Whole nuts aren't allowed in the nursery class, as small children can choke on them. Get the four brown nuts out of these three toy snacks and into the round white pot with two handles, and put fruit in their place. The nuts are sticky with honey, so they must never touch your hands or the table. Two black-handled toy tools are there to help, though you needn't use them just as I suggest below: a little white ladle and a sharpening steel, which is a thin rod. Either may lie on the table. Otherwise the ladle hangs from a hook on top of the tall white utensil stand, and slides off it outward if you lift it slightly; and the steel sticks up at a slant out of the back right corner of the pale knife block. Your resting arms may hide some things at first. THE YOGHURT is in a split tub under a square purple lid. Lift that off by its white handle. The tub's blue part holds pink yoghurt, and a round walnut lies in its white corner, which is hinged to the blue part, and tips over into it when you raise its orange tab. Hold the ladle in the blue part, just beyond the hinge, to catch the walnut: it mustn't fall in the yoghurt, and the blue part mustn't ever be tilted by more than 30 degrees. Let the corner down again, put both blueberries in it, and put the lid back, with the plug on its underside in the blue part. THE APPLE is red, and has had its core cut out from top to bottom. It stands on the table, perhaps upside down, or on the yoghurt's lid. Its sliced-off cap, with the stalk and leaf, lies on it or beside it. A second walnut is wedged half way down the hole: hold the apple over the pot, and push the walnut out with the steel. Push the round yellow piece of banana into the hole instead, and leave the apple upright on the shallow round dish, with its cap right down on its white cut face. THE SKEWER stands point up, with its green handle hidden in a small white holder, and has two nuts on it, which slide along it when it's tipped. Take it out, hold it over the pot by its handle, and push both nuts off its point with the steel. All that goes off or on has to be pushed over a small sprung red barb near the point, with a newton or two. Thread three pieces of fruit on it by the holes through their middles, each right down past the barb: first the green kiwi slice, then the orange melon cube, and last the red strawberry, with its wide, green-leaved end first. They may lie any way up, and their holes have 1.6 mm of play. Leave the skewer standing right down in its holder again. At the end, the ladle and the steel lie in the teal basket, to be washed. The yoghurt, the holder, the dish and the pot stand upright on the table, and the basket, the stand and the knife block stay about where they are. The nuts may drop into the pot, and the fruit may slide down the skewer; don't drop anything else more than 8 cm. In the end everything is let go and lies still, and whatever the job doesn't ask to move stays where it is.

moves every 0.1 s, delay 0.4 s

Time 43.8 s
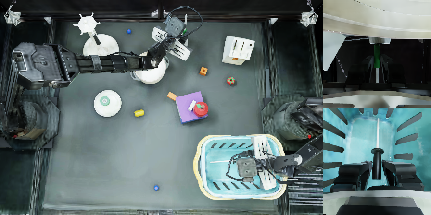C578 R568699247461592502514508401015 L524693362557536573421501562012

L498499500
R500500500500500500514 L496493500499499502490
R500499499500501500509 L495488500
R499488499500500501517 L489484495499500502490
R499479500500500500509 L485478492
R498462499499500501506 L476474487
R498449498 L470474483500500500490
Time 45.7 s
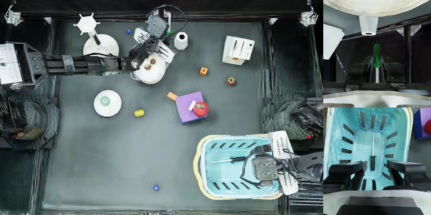C578 R569673248461592503514509401033 L509684355555541572421500561012

R499499499
hold
hold
hold
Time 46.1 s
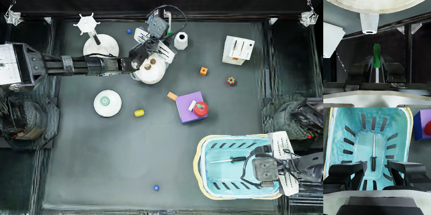C578 R568672247460592502514508401033 L510683355556540573421500561012

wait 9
L507499505
L514498509500500499490
L526497515501500498490
L533501519
L529503520
L524504518500499499490
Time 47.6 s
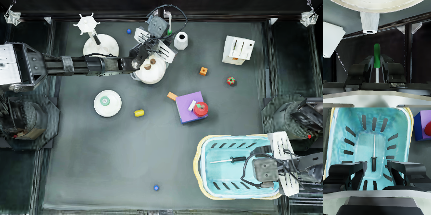C578 R568672247460592502514508401033 L511682355556540573421500561012

L515508514
L509511511
L504515508
L501517507500500502490
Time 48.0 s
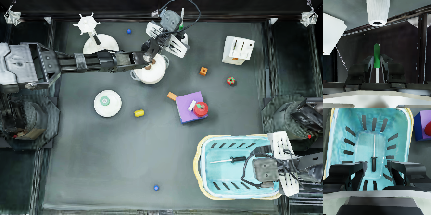C578 R568672247460592502514508401033 L520680359557538573421501562012

L499518505
L498519504
L498517504499499502490
L496517504499499503490
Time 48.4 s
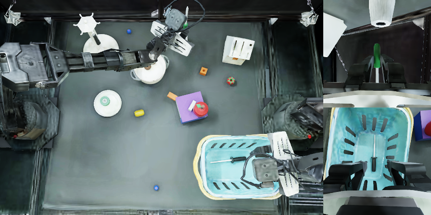C578 R568672247460592502514508401033 L523683361557538573421502561012

L496515504
L497512504
L497512504
L497511504
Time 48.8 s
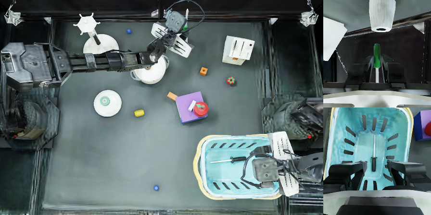C578 R568672247460592502514508401033 L524685361557538572421502561012

L497511504
L497511504
L497509504
L498505503
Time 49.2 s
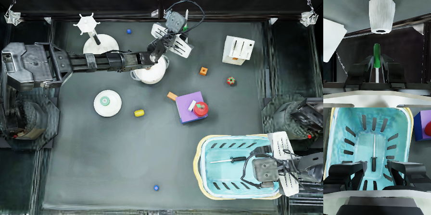C578 R568672247460592502514508401033 L524686361557539572421502561012

L499502502
hold
hold
hold
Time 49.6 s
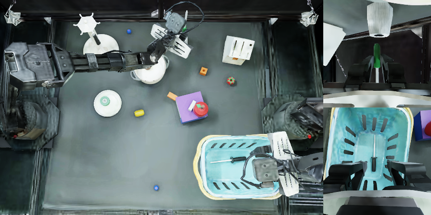C578 R568672247460592502514508401033 L523689362556540573421501561012

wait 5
L500501500
L500501500
L500504500
L499507500
L499507500
L499507499
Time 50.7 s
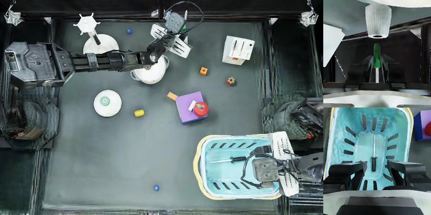C578 R568672247460592502514508401033 L523689362556540573421500561012

L499508500
L499508501
L499508500
L499508501
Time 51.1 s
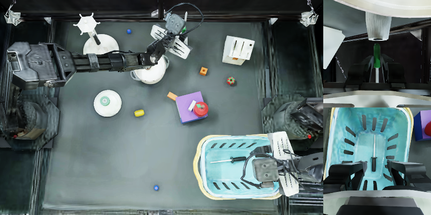C578 R568672247460592502514508401033 L523691362556540572421500561012

L499508501
L499509501
L499511500
L499509500
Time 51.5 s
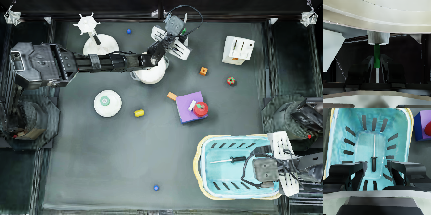C578 R568672247460592502514508401033 L523693362556540572421500561012

L499507500
L499505500
L498504500
L498502500
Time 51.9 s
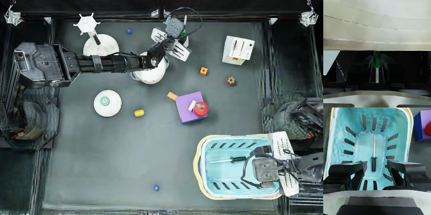C578 R568672247460592502514508401033 L523696362556540572421500561012

hold
hold
R492498500500502501505 L499501500500500500505
R483497499501505502505
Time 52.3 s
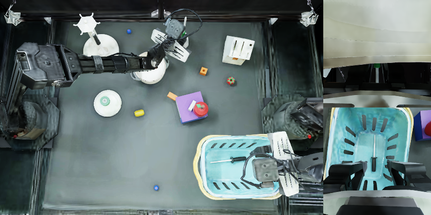C578 R568672247460592502514508401033 L523697362556540572421500561012

R463494499501510506511 L499500500500500500514
R447492500500514508508 L499499500500500500509
R435492502500516511506 L497498496500500500514
R430493505500516511500 L494495492500500499508
R429495509501515511500 L489490485500500499507
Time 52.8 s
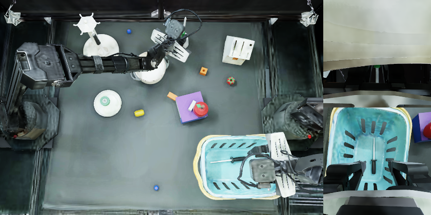C578 R564671246459591504510509401039 L523697362556540572421500561013

R429496513501514511500 L487484478
R430499518501514511500 L492478473500503497500
R431501521501513511500 L496472472500505496500
R433504525501512511500 L502464470500509494500
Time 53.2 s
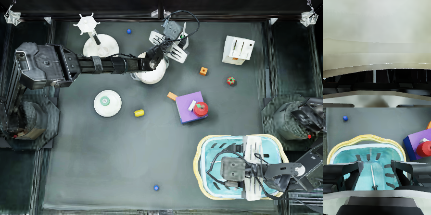C578 R543670247450586513491509401047 L520699361555541573420499561029

R434505528501511511500 L508457469500511493500
R436508532501511510500 L510450462499515493500
R438509535501510509500 L509446456498517493500
R442512539501510509500 L505443451498518493500
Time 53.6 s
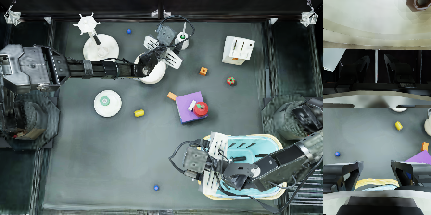C578 R522671251444580522475509404047 L517695355557541572421501562031

R444513541501509509500 L501443449499519493500
R448515543501508509500 L495446448499519494500
R450516545501508508500 L490448448499519495500
R456518546501507507500 L484451447499519496500
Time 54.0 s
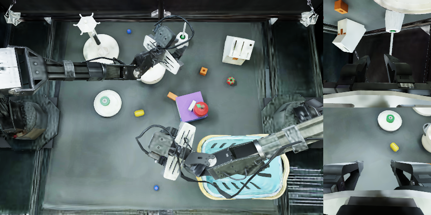C578 R496677263440573532460506409047 L519679342571537560433509574031

R460517546500507507500 L480455446499519498500
R471511536500505506500 L473460446500519499500
R480504527500503505500 L469463446501518500500
R489495513500501504500 L463469449502517501500
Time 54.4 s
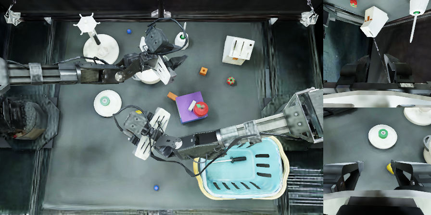C578 R478687277438568539450504414047 L517661325585532542452515586031

R494491504500500503500 L459473450502517502500
R497487500500500503500 L454480454502516503500
R498488501 L450484457503515504500
R498488500 L445491462504513506500
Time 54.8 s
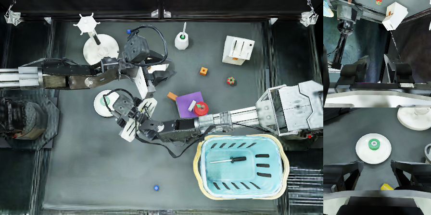C578 R469694289438566543445502417047 L508646308592531523471516594031

R498488500 L443497465505512507500
R498488499 L440506472507510508500
R499490500 L439510478507509508500
R499490500 L441515486507506508500
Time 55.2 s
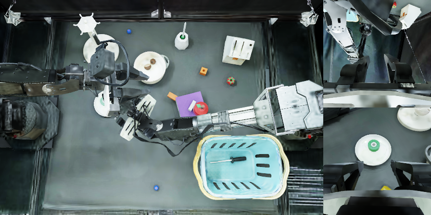C578 R469695290438566543445502417047 L491638292594532507488514598031

R500492501 L444519491507504508500
R500496500 L459519497505502507500
R500498499 L472518498504501506500
L488513500502500505500
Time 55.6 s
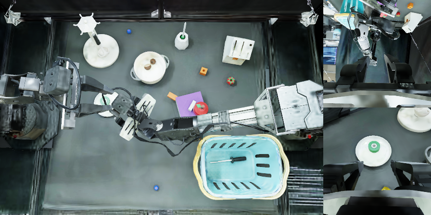C578 R468694290437565543444501417047 L469637283592538500498506600031

L498509498501501504500
L503507498500501503500
L504508498500501503500
L504507498500501503500
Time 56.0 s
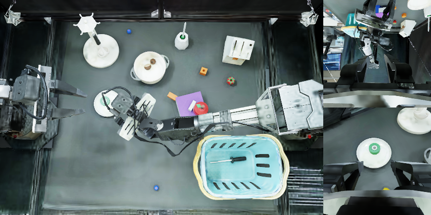C578 R468692290437564543444501417047 L454640282591542501499500600031

L504506498500501503500
L503505498
L502503499
L501501499
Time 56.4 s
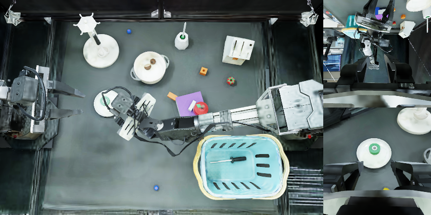C578 R468692290437564543444500417047 L453641282590543501499500600031

hold
hold
hold
hold
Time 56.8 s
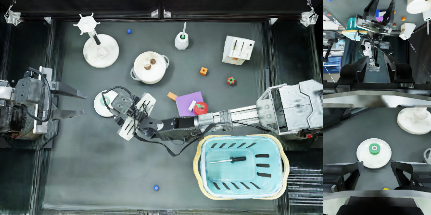C578 R468692290437564543444500417047 L454643282589545500500500600031

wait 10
R495502503
R489503505
R478509512
R470518518
R476516517
R477517520500502499500
R473517521
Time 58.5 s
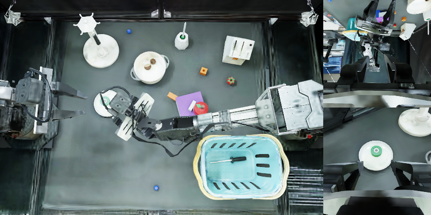C578 R466691290436564542445500417047 L454643282589546500500500600031

R474520520
R479519520
R485518516
R489519512
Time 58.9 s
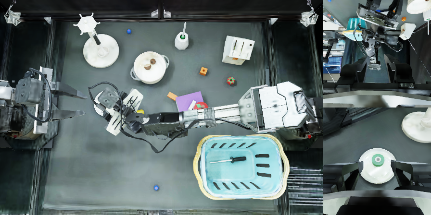C578 R457695294436564543445500417047 L454643282589545500500500600031

R494522508
R496522505
R498520505
R499517505
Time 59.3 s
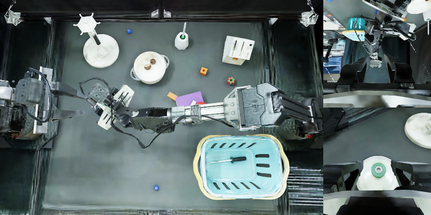C578 R450700299436564543444500417047 L454643282589545500500500600031

R499515505
R500515505
R500516505
R501515505
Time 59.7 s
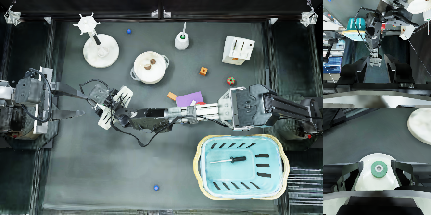C578 R449705299437564543444501417047 L454643282589545500500500600031

R501514505
R501511506
R501510506
R501509506
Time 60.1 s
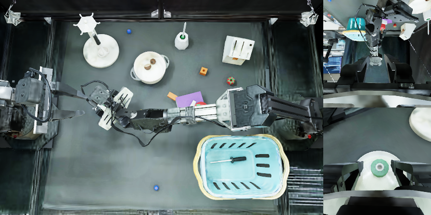C578 R448708299436564543444500417047 L454643282589545500500500600031

R502508506
R502508505
R501506505
R501505505
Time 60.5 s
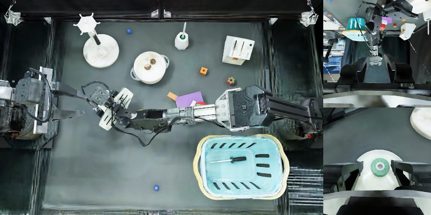C578 R448709299436564543444500417047 L454643282589545500500500600031

R501504503
R500502500499500500460
R500500500499500500460
R500500499500500500466
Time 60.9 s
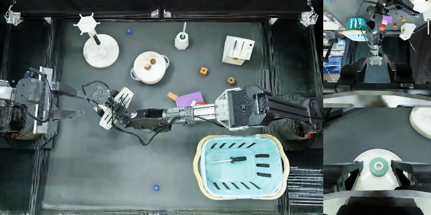C578 R448710300437564543444501417047 L454643282589545500500500600031

R500501500500500500466
R500500499500500500466
hold
hold
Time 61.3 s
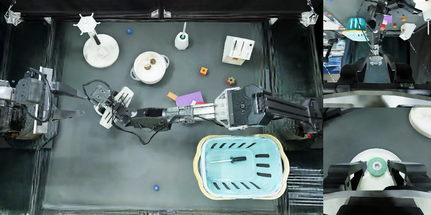C578 R448711301437564543444500417034 L454643282589545500500500600031

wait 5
R501495500
R500491500
R500477501
R501465501
R502453507500501500490
R504446512500501500490
R512450526500500496490
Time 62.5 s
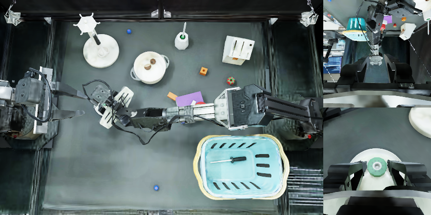C578 R449711301437565543444501417034 L454643282589545500500500600031

R520456538499500493490
R530467550497500491490
R537475555496500489490
R543482553495497488490
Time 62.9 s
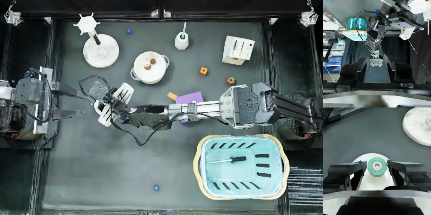C578 R451702303441568543444504417034 L454643282589545500500500600031

R547486550493496488490
R549486546492494490490
R551483543491492491490
R553481538489490494490
